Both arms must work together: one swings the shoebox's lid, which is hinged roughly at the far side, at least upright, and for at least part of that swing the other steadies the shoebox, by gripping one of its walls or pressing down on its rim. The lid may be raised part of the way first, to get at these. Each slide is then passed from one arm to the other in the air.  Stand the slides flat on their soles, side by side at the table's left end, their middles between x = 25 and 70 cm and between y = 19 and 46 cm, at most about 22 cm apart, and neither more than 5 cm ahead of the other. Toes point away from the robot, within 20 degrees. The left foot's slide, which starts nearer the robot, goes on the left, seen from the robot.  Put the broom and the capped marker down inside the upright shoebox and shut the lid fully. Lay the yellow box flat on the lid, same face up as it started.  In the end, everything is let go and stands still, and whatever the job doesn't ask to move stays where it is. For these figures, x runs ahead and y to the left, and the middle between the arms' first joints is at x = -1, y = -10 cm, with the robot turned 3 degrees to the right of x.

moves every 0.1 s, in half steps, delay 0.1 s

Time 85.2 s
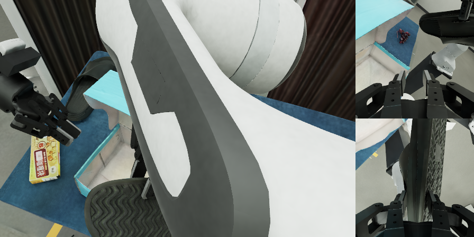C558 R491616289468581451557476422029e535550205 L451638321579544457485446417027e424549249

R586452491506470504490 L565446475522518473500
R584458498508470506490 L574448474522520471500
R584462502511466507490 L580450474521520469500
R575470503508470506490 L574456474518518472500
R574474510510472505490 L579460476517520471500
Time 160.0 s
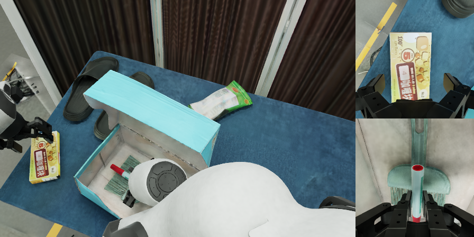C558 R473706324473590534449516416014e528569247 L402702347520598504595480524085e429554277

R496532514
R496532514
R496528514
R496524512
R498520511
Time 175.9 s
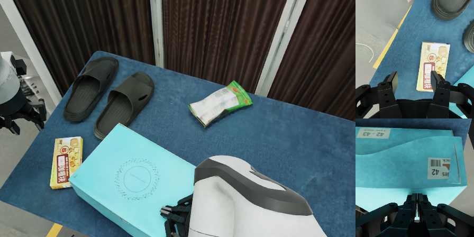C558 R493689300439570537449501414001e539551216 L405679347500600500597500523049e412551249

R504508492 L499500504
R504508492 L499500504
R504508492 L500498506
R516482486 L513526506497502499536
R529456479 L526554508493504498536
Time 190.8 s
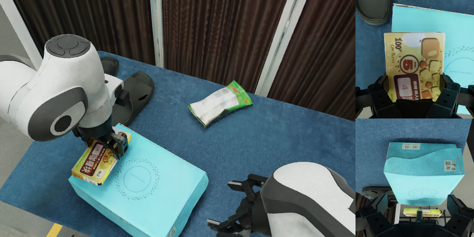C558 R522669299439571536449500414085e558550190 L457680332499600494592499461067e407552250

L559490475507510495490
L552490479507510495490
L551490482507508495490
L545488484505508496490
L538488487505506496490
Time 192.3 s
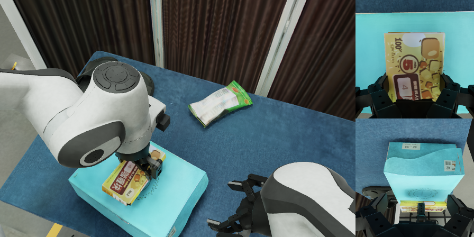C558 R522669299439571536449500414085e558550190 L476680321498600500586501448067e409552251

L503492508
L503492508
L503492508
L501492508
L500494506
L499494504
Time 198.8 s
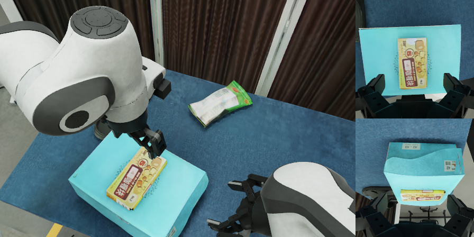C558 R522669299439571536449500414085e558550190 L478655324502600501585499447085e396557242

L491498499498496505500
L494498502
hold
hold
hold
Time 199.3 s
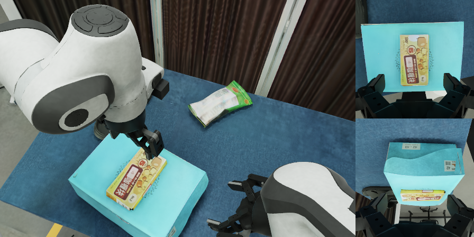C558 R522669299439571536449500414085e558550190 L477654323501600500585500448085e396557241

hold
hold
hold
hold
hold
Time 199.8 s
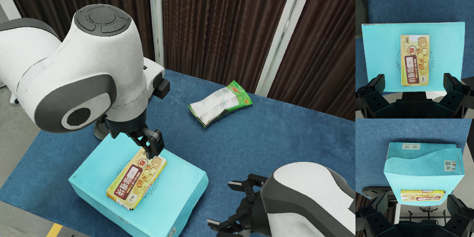C558 R522669299439571536449500414085e558550190 L477655324500600500586500448085e397556242

hold
hold
hold
hold
hold
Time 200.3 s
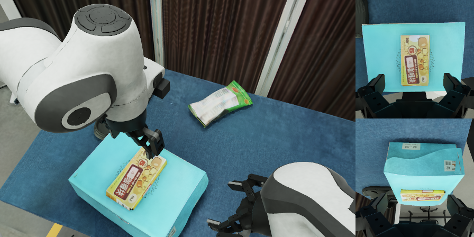C558 R522669299439571536449500414085e558550190 L477655324500600500586500448085e397556242

hold
hold
hold
hold
hold
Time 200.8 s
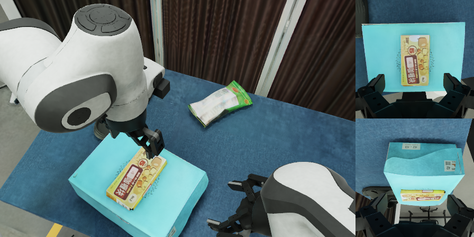C558 R522669299439571536449500414085e558550190 L477655324500600500586500448085e397556242

hold
hold
hold
hold
hold
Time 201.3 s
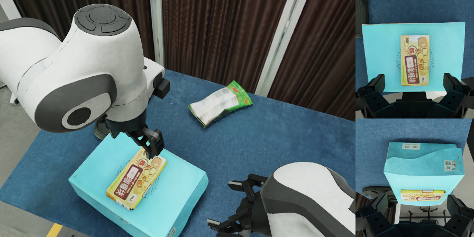C558 R522669299439571536449500414085e558550190 L477655324500600500586500448085e397556242

done
